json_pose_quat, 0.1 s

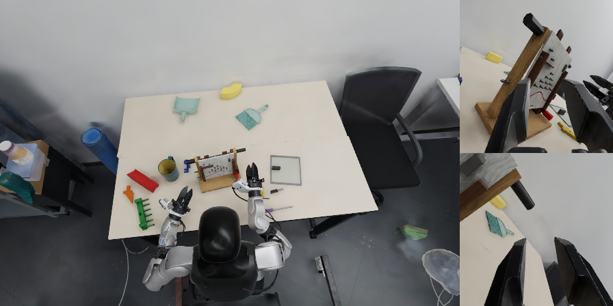R 355 -113 191, 99 4 12, -7 -54 84, 27. L 280 153 141, 83 -46 32, -56 -65 52, 31. Camera -85 -32 1110, 48 0 -88, -3 -100 -2
{"right": {"position": [0.355, -0.113, 0.191], "rotation": [0.345, 0.575, 0.333, 0.663], "gripper": 0.027}, "left": {"position": [0.280, 0.153, 0.141], "rotation": [0.419, 0.581, 0.021, 0.697], "gripper": 0.031}}

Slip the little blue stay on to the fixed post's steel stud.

{"right": {"position": [0.353, -0.110, 0.174], "rotation": [0.267, 0.601, 0.295, 0.693], "gripper": 0.028}, "left": {"position": [0.279, 0.161, 0.133], "rotation": [0.326, 0.632, 0.020, 0.703], "gripper": 0.032}}
